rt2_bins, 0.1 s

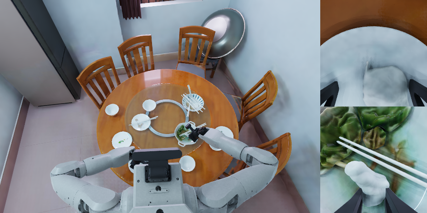R 542 -286 67, 30 30 -91, 69 -73 -1, 27. L 350 128 19, -10 -18 -98, -84 54 -1, 89. Camera -82 3 1459, 56 -3 -83, -6 -100 0

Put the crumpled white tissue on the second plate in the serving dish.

0 128 128 128 128 128 128 141 128 128 129 128 128 128 124
